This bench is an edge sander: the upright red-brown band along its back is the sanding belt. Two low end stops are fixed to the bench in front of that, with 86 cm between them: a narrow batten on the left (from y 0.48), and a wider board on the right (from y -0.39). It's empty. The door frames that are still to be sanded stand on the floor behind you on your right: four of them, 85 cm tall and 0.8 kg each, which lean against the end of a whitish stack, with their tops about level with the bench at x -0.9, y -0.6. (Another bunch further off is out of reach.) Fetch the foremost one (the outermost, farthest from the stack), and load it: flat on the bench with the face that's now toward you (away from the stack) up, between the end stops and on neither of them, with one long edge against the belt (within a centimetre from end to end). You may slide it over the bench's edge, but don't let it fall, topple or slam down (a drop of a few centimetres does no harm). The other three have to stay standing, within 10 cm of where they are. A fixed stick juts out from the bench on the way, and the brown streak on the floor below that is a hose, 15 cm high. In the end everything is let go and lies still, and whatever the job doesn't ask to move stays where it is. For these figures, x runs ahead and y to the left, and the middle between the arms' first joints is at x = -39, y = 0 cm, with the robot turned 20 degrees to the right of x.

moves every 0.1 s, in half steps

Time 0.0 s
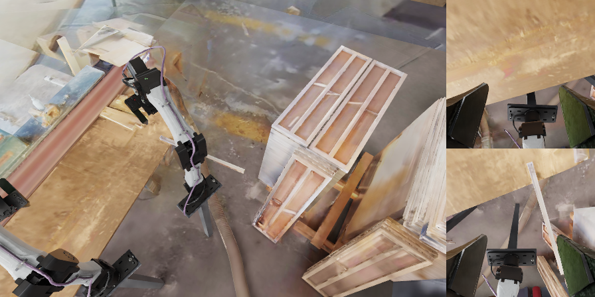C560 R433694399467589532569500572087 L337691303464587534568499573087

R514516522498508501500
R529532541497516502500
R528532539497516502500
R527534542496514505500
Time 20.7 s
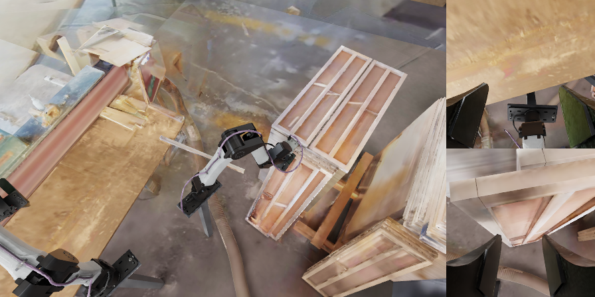C560 R578782394562565543563491423051 L337691303464587534568499573087

R422496505480544520500
R433486503483550514500
R434494498485556510505
R430504495486560511505
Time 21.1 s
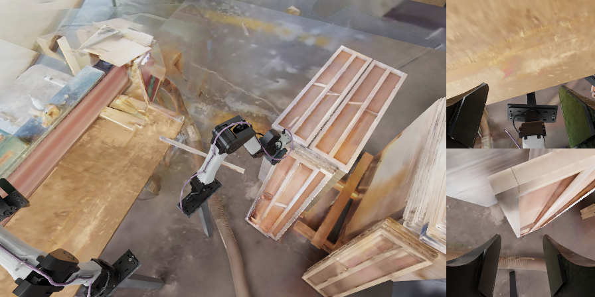C560 R569781400568568527546489412054 L337691303464587534568499573087

R428506496485560510505
R432504494484560508500
R440500496483562504500
R452498500480562499500
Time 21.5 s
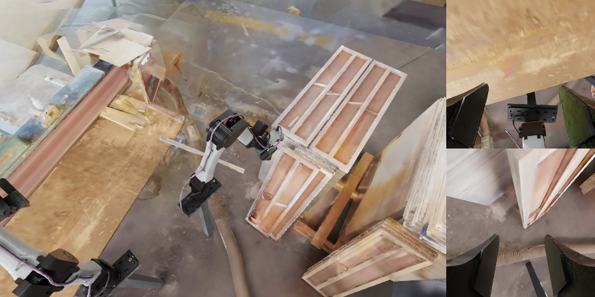C560 R560781406572569508522488403057 L337691303464587534568499573087

R458508498478560495506
R456526488472558494506
R455540479468556492506
R460540478467554486500
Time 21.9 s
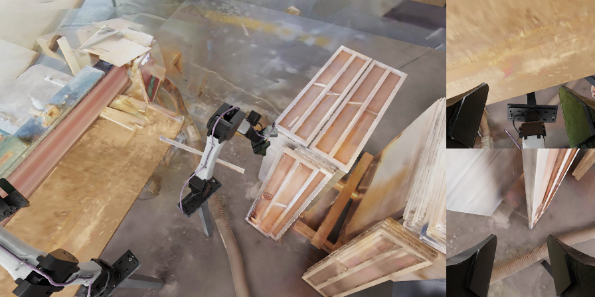C560 R557784413576564487495486401064 L337691303464587534568499573087

R469524470469538489500
R474516467471534488500
R480510465471530488500
R484514472471528488500
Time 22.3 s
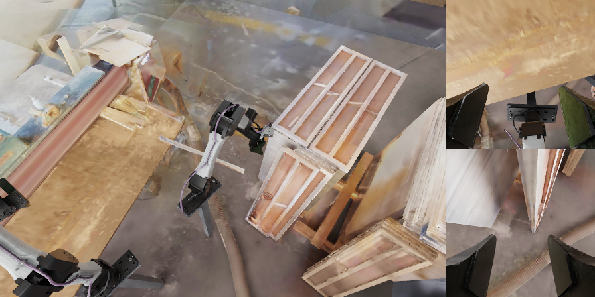C560 R556789417578556473477487404064 L337691303464587534568499573087

R476512470468520492500
R476508463468516495506
R479502464468514495506
R483500466468512495500
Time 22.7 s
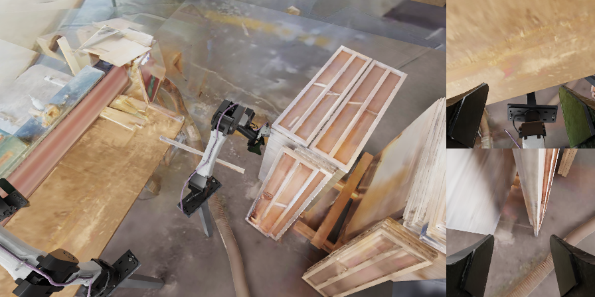C560 R556792418579551466467488406070 L337691303464587534568499573087

R481502467467510497500
R479502468467510497500
R480498465466508498500
R479494461466504503500
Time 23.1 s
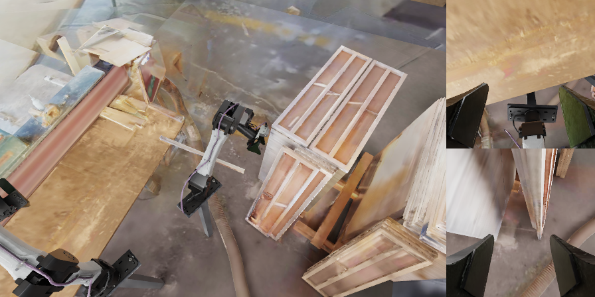C560 R556794420579547461461490409070 L337691303464587534568499573087

R477488458466502506500
R480486458467500507500
R482486462468498506500
R480488463467498507500
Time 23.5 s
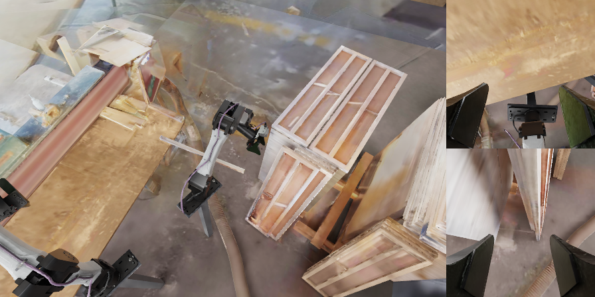C560 R556794419579545459459488409070 L337691303464587534568499573087

R480492463469498508500
R480494465473498510500
R483494466476498511500
R485496469480498510500
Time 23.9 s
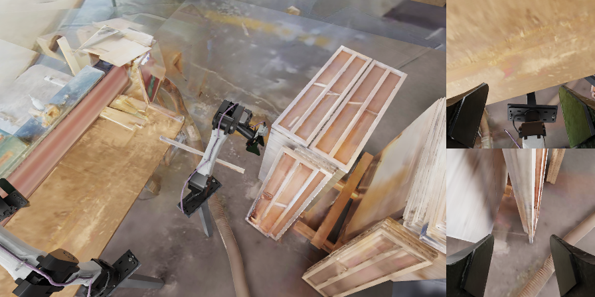C560 R555793417579543457460483410070 L337691303464587534568499573087

R488496474484500508500
R490498480487500506500
R493498485492500505500
R496500493
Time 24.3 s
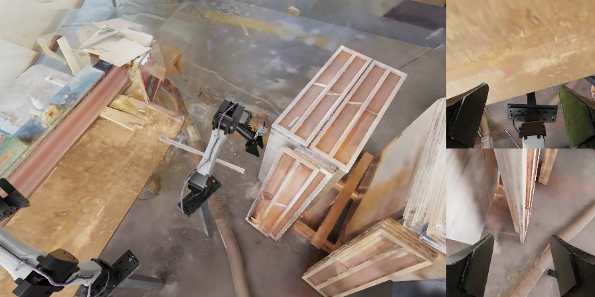C560 R553793415578543454461476411070 L337691303464587534568499573087

hold
hold
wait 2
R527502490500506500500
R554502477499512498500
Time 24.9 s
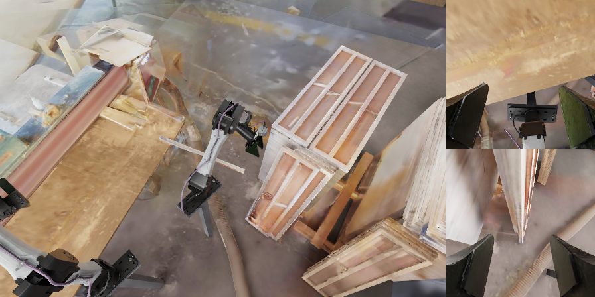C560 R554793415578543454461476411070 L337691303464587534568499573087

R576502470498518497495
R591504457495522496495
R581504459493518497500
R575502458492514498493
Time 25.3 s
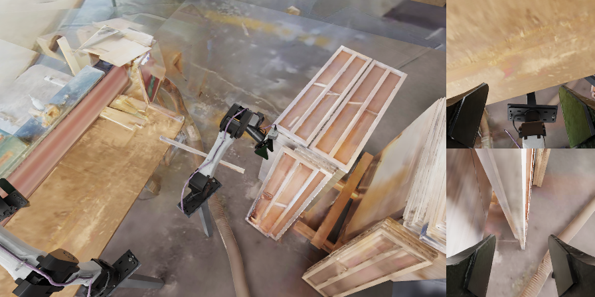C560 R567794409573541445451476416064 L337691303464587534568499573087

R574502459492512498493
R559500469493510497500
R556502466495510496490
R553504463495508496490
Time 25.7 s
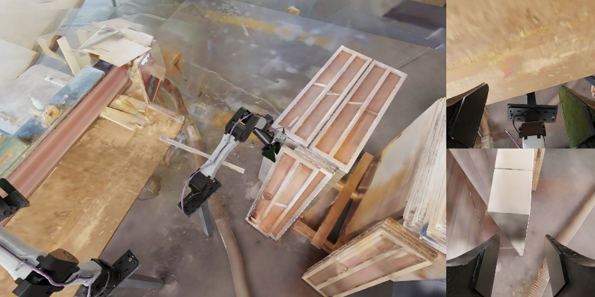C560 R575794405570540441446474420053 L337691303464587534568499573087

R551504465494508494487
R556504461497508492492
R548504467500508493472
R538506466501508494476
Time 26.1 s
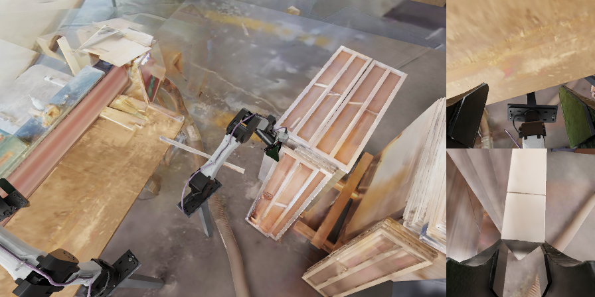C560 R578794404570538440447472420027 L337691303464587534568499573087

R533508467501510494486
R531508468503510493500
R531508468503510493500
R531508468503510493500
R530508469503510493480
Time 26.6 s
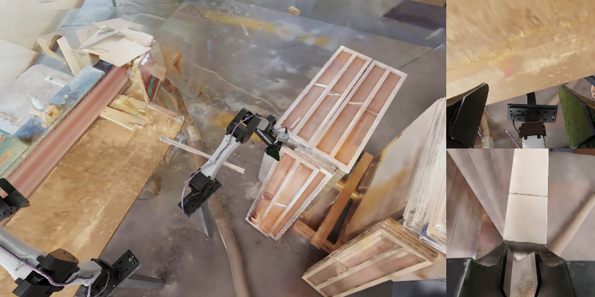C560 R578794404571538440447472420020 L337691303464587534568499573087

R528508470503510493480
R528506470501510494481
R528508470501510494490
R526506471501508494490
R513498454505508492490
R501490435506510491490
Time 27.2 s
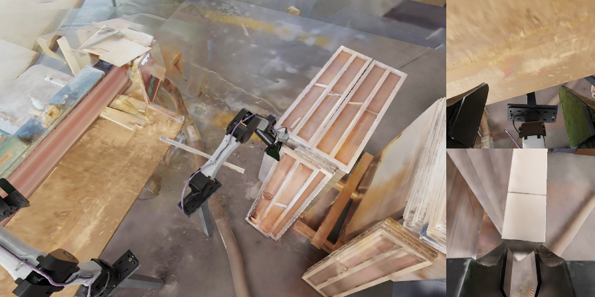C560 R579793403571536440446474420019 L337691303464587534568499573087

R478466426508508490490
R451446429506506498490
R425424470510500501490
R407402508505492504490
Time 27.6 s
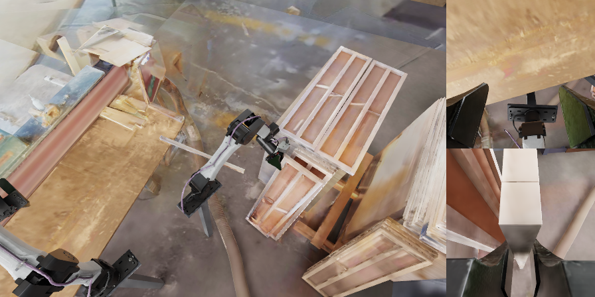C560 R577789387567534434436482425018 L337691303464587534568499573087

R394376545502484503490
R412382555498480504490
R434388557494480502490
R436366551491480494490
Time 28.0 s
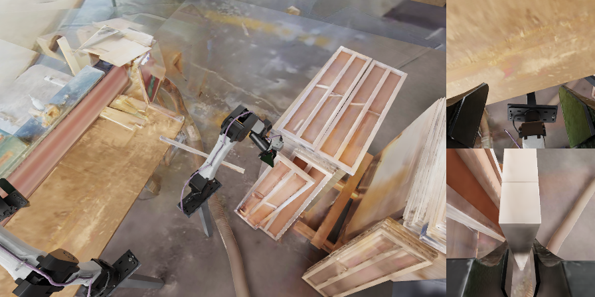C560 R567785390566542438439482423018 L337691303464587534568499573087

R426342551491478487490
R435346542489478486490
R449356538484478486490
R441348538485476484490
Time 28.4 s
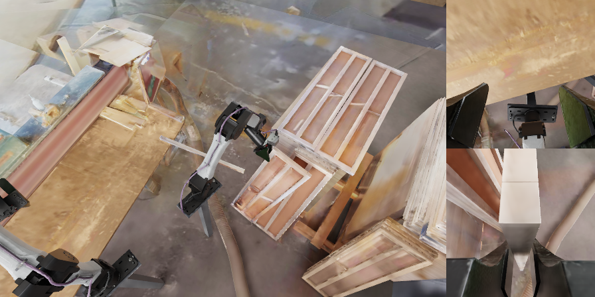C560 R561778394568543441440485421018 L337691303464587534568499573087

R450368530483478485490
R434340538484472482490
R442352535484472482490
R451366527484474482490
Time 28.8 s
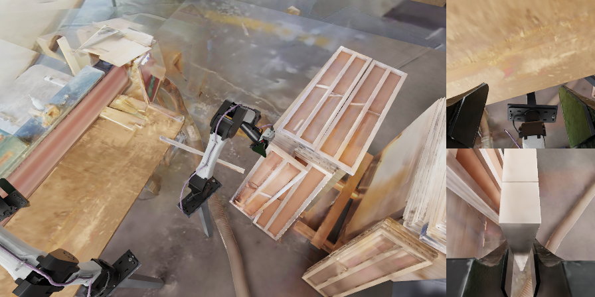C560 R556771398570543444443487419018 L337691303464587534568499573087

R439354528484470479490
R446368520482474480490
R429344530481466479490
R441354526482468480490
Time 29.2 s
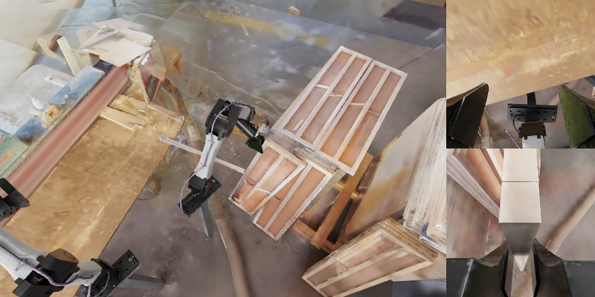C560 R551765401573543447447489416018 L337691303464587534568499573087

R454368518482472480490
R443354523485468477490
R450368518485470477490
R434350526484462475490
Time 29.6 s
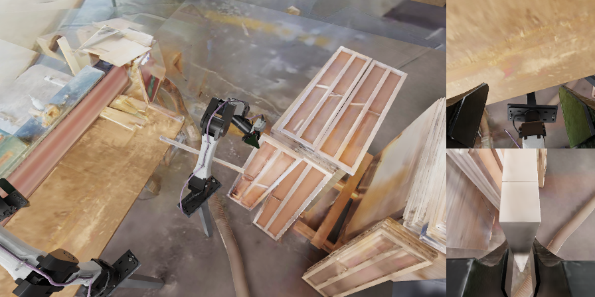C560 R546760405577542452451491413018 L337691303464587534568499573087

R444362520484466475490
R436352523484462472490
R451366513485468474490
R463376505484472475490
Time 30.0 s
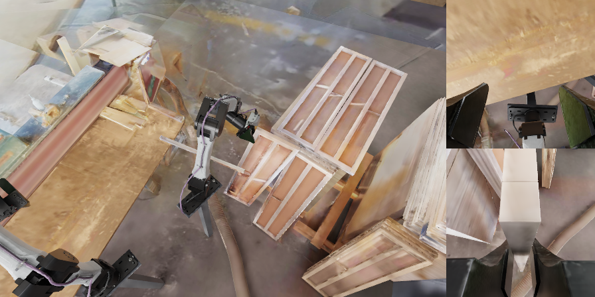C560 R540754409581542459458492409018 L337691303464587534568499573087

R473386499484476475490
R478394495484478475490
R478394495484478475490
R478394495484478475490
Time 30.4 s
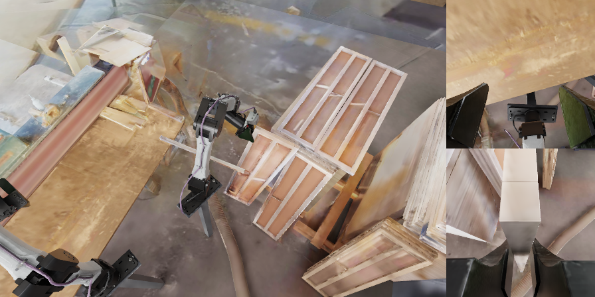C560 R539752409582541460460492409018 L337691303464587534568499573087

R482398495484480475490
R493410493486486475490
R502430489489490479490
R510450489489494483490
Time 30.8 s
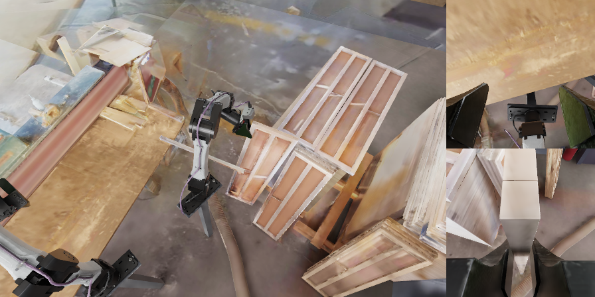C560 R536744409586536465465492407018 L337691303464587534568499573087

R511466491490496488490
R508480495492498491490
R506488498494498494490
R504492499497498495490
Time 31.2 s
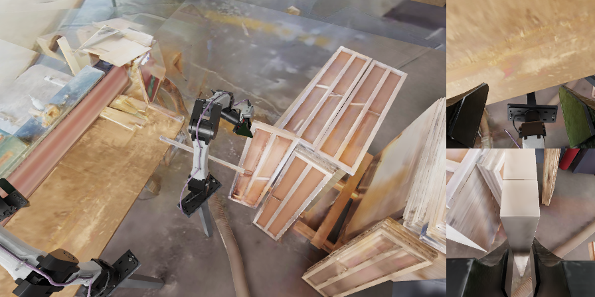C560 R537741408588532464466489407018 L337691303464587534568499573087

R505494504
R504496507
R504496507
R504496507
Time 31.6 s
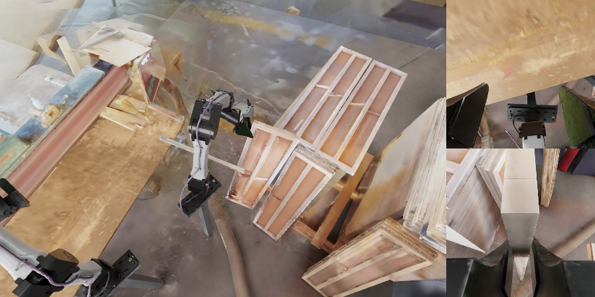C560 R537740407588531464466488407018 L337691303464587534568499573087

R504498507
R503498505
R503498505
R503498505
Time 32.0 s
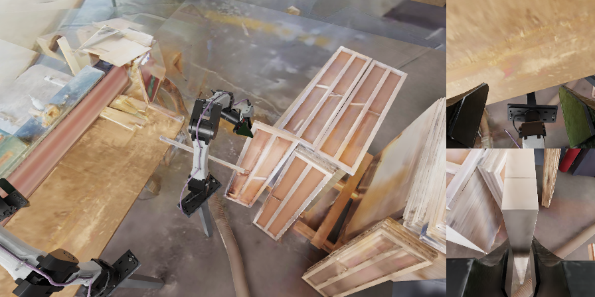C560 R537740408588531464466489407018 L337691303464587534568499573087

R502498503
hold
hold
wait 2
R496480505501490497490
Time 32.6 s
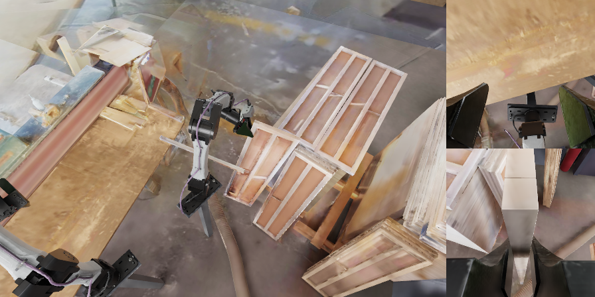C560 R537740408588531465466490406018 L337691303464587534568499573087

R489460509501478494490
R481436515505464492490
R478418521505456490490
R479412533508450487490
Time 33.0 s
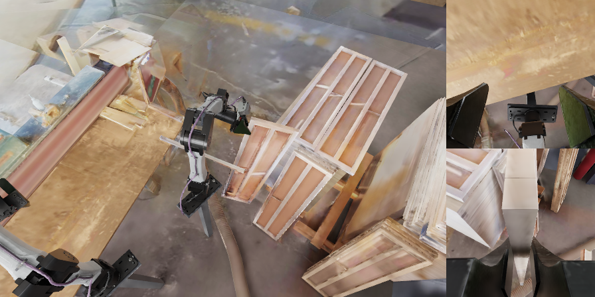C560 R533732408594530482484491402018 L337691303464587534568499573087

R482414545510448486490
R481420555513448487490
R479420564514446489490
R474424574516442492490
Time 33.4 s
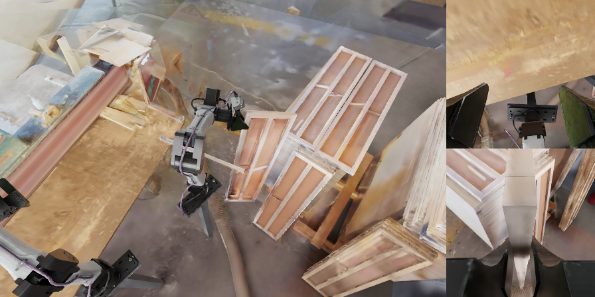C560 R529720408597524504507487401018 L337691303464587534568499573087

R470424582520438494490
R463422591526434495490
R458422597529430498490
R452420603534426497490
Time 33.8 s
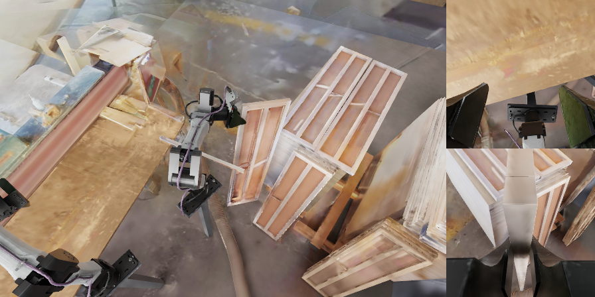C560 R524713410594523524528483406018 L337691303464587534568499573087

R447418609537424498490
R443414614539420498490
R436408618541418497490
R430404620544414498490
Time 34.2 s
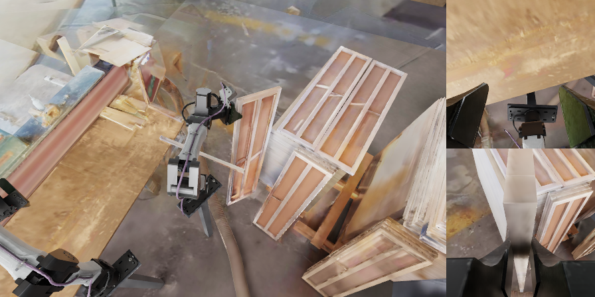C560 R519709415586525546550483415018 L337691303464587534568499573087

R439410609544428498490
R435402609548426497490
R444404598548438497490
R437390601553432497490
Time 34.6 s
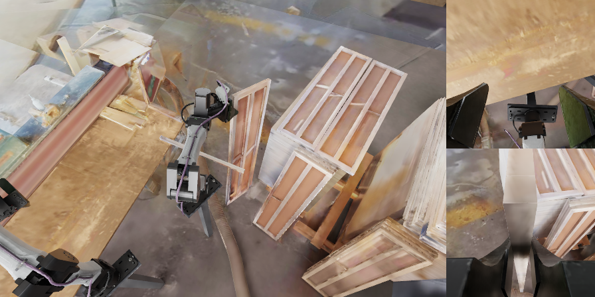C560 R515709419575527560565484426018 L337691303464587534568499573087

R446390593553440497490
R453390585553448497490
R440378591557440496490
R447378587557446496490
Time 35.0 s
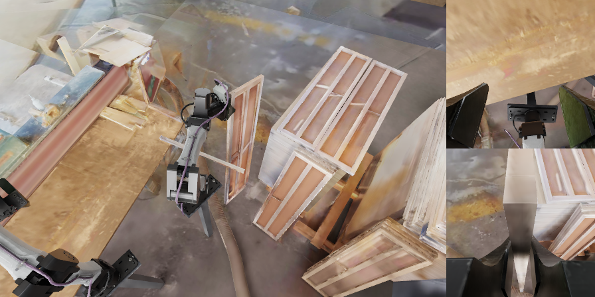C560 R511709422568529568573484434018 L337691303464587534568499573087

R452376581557450496490
R461376576557458496490
R463376572559462495490
R466376569559464495490
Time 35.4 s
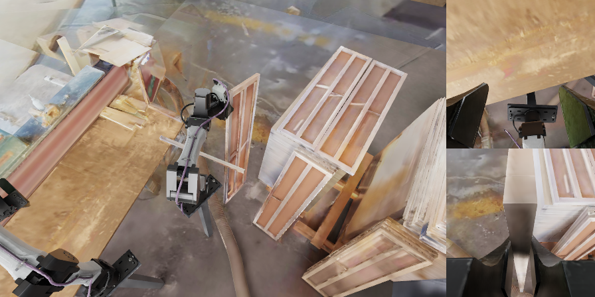C560 R510709424564530571576485437018 L337691303464587534568499573087

R468376568559464495490
R450364578560450497490
R450366578560452497490
R451370575561456499490
